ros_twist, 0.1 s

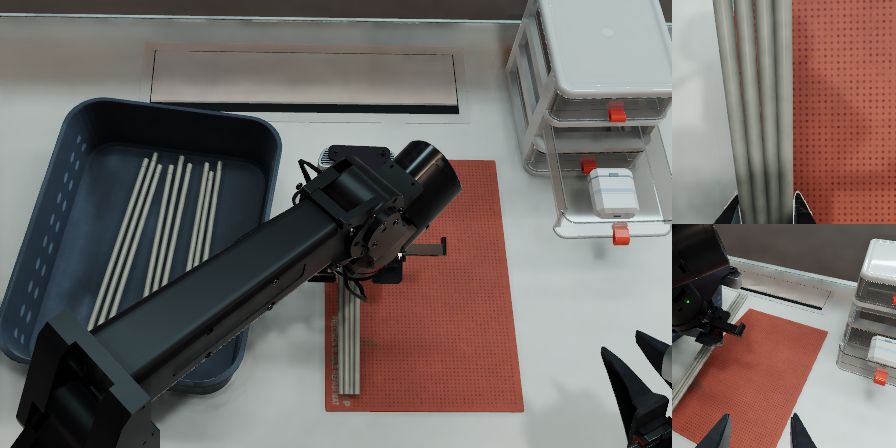R 247 -264 220, 86 40 -33, 42 -91 -1, 27. L 417 -58 48, 37 2 -93, 1 -100 -2, 23. Camera 4 0 861, 49 -5 -87, -2 -100 5

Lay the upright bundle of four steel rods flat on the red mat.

right_twist: {linear: {x: 0.000, y: 0.000, z: 0.000}, angular: {x: 0.00, y: 0.00, z: 0.00}}
right_gripper: {position: 0.028}
left_twist: {linear: {x: 0.005, y: 0.000, z: -0.027}, angular: {x: 0.00, y: 0.00, z: 0.00}}
left_gripper: {position: 0.000}
